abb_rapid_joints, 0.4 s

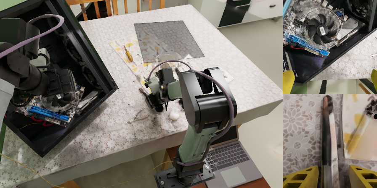R joints -7 95 40 -3 -14 -21, 356 -212 17, 53 17 -83, 30 -95 0, 37. L joints -16 77 98 -82 -7 -15, 276 145 315, 49 -2 -87, 0 -100 2, 94. Camera -124 -5 719, 59 -18 -78, -30 -95 -1
T_ROB_R: MoveAbsJ [-7.2,95.3,39.5,-2.8,-13.9,-21.2], vmax, fine, tool0;
T_ROB_R: g_MoveTo 37.0;
T_ROB_L: MoveAbsJ [-16.3,76.8,98.0,-82.4,-6.9,-14.6], vmax, fine, tool0;
T_ROB_L: g_MoveTo 94.4;

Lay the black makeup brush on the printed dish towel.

T_ROB_R: MoveAbsJ [-6.5,96.0,39.6,-2.5,-13.7,-20.8], vmax, fine, tool0;
T_ROB_R: g_MoveTo 37.7;
